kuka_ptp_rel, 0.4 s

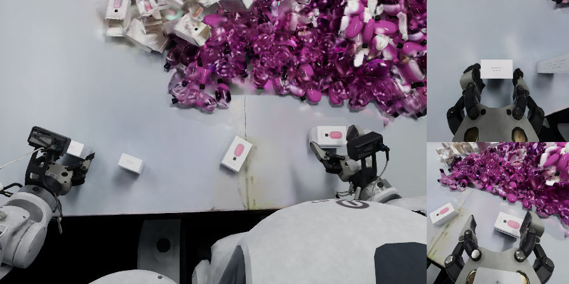R joints -21 -22 -50 -129 -5 50 -49, 278 -184 103, 86 32 -40, 35 -94 0, 100. L joints 51 2 15 -108 20 8 27, 251 412 42, 69 -25 -68, -34 -94 0, 65. Camera 147 212 852, 15 -15 -98, -3 -99 14

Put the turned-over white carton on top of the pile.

R: PTP_REL {A1 18.31, A2 4.22, A3 -10.06, A4 -2.52, A5 -17.47, A6 -12.97, A7 24.48}
R: GRIP(100.6)
L: PTP_REL {A1 -3.61, A2 3.13, A3 -5.05, A4 -5.46, A5 -1.15, A6 -0.44, A7 -19.74}
L: GRIP(65.8)
